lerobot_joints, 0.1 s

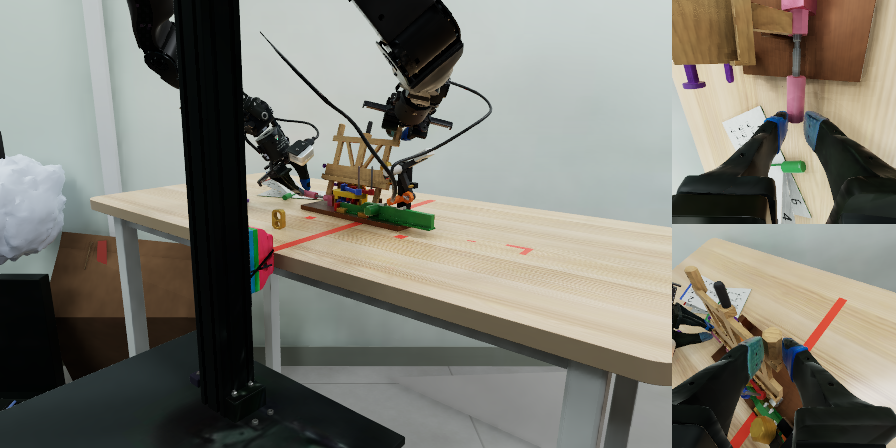R joints 34 26 -46 67 52 16 -22, 422 -35 169, 61 64 -47, 61 -76 -23, 15. L joints -41 -35 71 47 16 -24 -7, 383 186 35, 47 -28 -84, -86 8 -51, 14. Camera -400 -547 230, 75 61 -25, 63 -77 0
{"right_j1.pos": 34.3, "right_j2.pos": 26.1, "right_j3.pos": -45.8, "right_j4.pos": 67.2, "right_j5.pos": 52.4, "right_j6.pos": 16.3, "right_j7.pos": -21.7, "right_grip.pos": 16, "left_j1.pos": -41.1, "left_j2.pos": -34.7, "left_j3.pos": 70.7, "left_j4.pos": 47.0, "left_j5.pos": 15.8, "left_j6.pos": -24.3, "left_j7.pos": -6.6, "left_grip.pos": 15}

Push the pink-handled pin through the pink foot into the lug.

{"right_j1.pos": 34.3, "right_j2.pos": 26.1, "right_j3.pos": -45.8, "right_j4.pos": 67.2, "right_j5.pos": 52.5, "right_j6.pos": 16.4, "right_j7.pos": -21.7, "right_grip.pos": 0, "left_j1.pos": -40.5, "left_j2.pos": -34.7, "left_j3.pos": 70.3, "left_j4.pos": 49.0, "left_j5.pos": 15.0, "left_j6.pos": -24.6, "left_j7.pos": -5.8, "left_grip.pos": 0}
